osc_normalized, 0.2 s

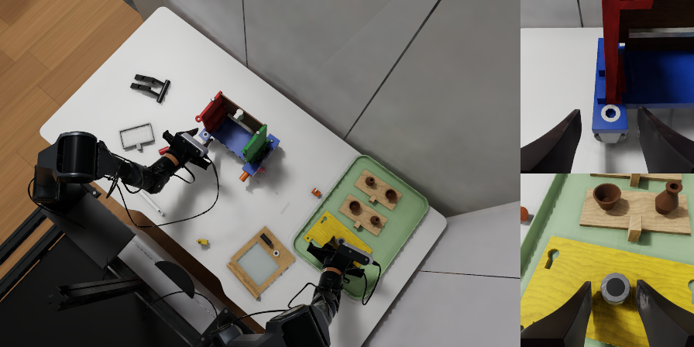R 385 -384 29, 68 17 -71, 22 -98 -1, 41. L 367 125 66, 87 4 -49, 4 -100 0, 51. Camera 204 -239 1191, 16 14 -98, 64 -77 0

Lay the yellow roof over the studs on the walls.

[0.017, 0.005, -0.020, 0.000, 0.000, 0.000, 0.26, 0.021, 0.003, -0.015, 0.000, -0.004, 0.000, 0.05]
